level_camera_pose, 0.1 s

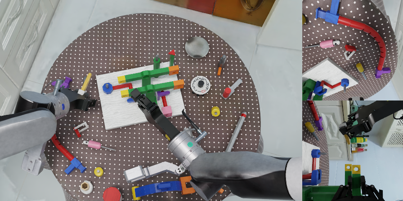R -33 934 324, -66 0 75, -1 -100 0, 18. L -172 961 338, 19 87 46, -92 -1 40, 16. Camera 1075, 0 95 32, 100 0 0
R492734331434500575499400500018 L457740334519587546408499540016

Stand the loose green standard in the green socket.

R492735331434500575499400500000 L457740334519587546408499540000
